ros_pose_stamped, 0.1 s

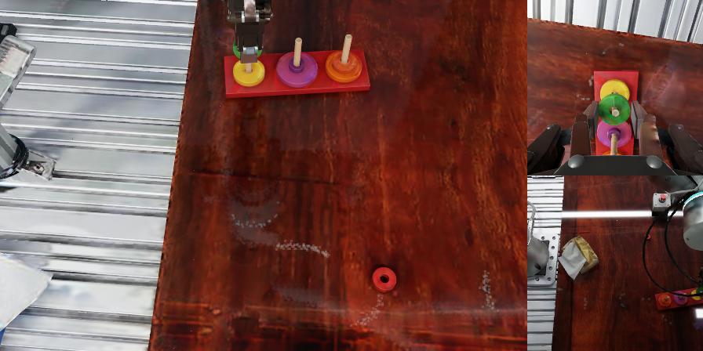R 645 -157 73, 1 0 -100, 17 -99 0, 35. Camera 595 264 557, 3 -45 -89, -100 -8 1
pose: {position: {x: 0.6453, y: -0.1568, z: 0.0733}, orientation: {x: -0.996, y: -0.086, z: -0.003, w: 0.000}}
gripper: {position: 0.0348}

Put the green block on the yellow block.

pose: {position: {x: 0.6419, y: -0.1570, z: 0.0645}, orientation: {x: -0.996, y: -0.086, z: 0.000, w: 0.001}}
gripper: {position: 0.0000}
